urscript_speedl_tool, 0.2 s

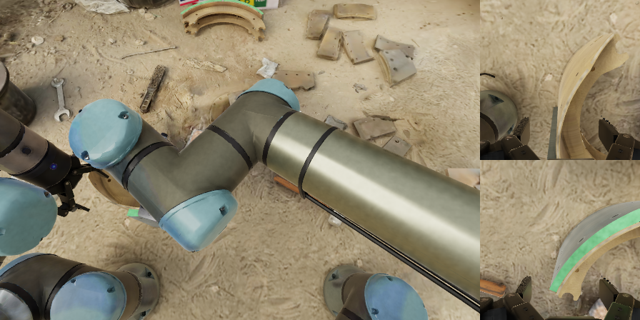R -106 521 167, 12 99 12, -96 9 27, 79. L -340 525 153, 15 98 -9, 31 4 95, 79. Camera 745, 0 91 41, 100 0 0

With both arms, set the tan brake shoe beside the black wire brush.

speedl(in_tool([0.001, 0.001, 0.021, 0.02, -0.03, 0.66]), a=5) # right
rq_move(42) # right
speedl(in_tool([0.001, 0.001, 0.018, 0.02, -0.01, 0.32]), a=5) # left
rq_move(42) # left
